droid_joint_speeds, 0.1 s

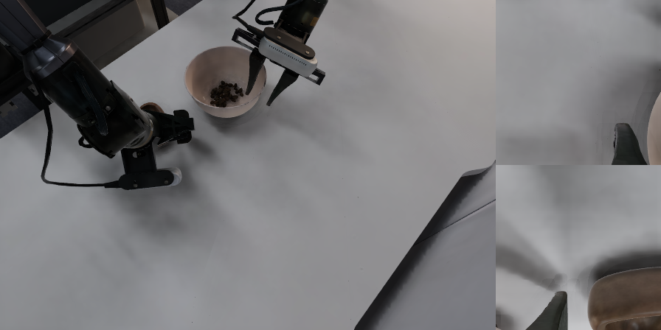R joints 7 123 -63 23 56 31, 260 -196 23, -39 32 -86, -65 -76 1, 96. L joints -27 133 -86 -52 43 77, 368 -21 62, -2 -59 -80, -92 -31 25, 34. Camera 611 -330 545, -30 34 -89, 75 66 0

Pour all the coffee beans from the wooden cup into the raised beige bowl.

[0.02, -0.28, -0.01, -0.07, 0.23, 0.14, 0.00, 0.07, -0.24, 0.03, 0.16, 0.18, -0.20, 0.50]
